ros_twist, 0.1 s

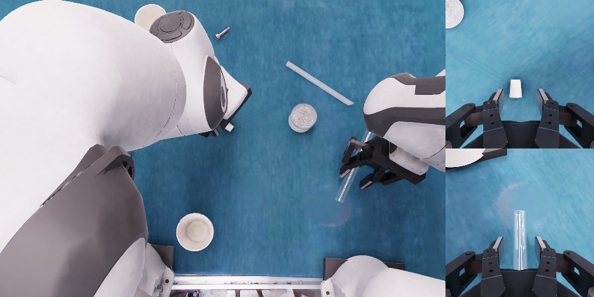R 240 -222 38, -41 29 -87, 40 91 12, 42. L 342 81 43, -16 -22 -96, -84 55 1, 45. Camera 122 57 850, 19 2 -98, 7 -100 0

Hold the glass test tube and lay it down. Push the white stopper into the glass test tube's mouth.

right_twist: {linear: {x: -0.001, y: -0.005, z: -0.001}, angular: {x: 0.00, y: 0.00, z: 0.00}}
right_gripper: {position: 0.042}
left_twist: {linear: {x: 0.003, y: -0.003, z: -0.009}, angular: {x: 0.00, y: 0.00, z: 0.00}}
left_gripper: {position: 0.045}
